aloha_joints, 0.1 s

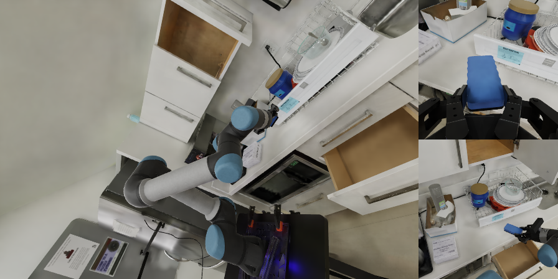R joints -241 -80 112 -114 -40 -102, 515 -263 224, 63 46 -63, 60 -80 0, 48. Camera -5 -777 551, 49 86 -16, 30 -34 -89
[-4.209, -1.391, 1.963, -1.981, -0.690, -1.783, 0.57]

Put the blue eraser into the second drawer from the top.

[-4.279, -1.457, 2.204, -2.090, -0.717, -1.869, 0.11]
